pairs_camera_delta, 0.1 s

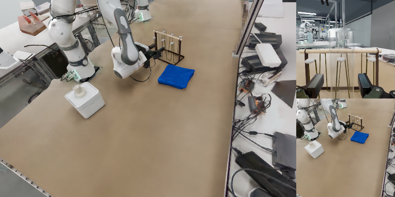R 74 -356 968, 69 -60 41, 71 48 -51, 64. Camera 645, -11 -64 -76

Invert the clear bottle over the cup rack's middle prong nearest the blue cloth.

position x=-9 y=+4 z=-11 rotation rx=+0.2 ry=+0.1 rz=+0.1 grip=+1
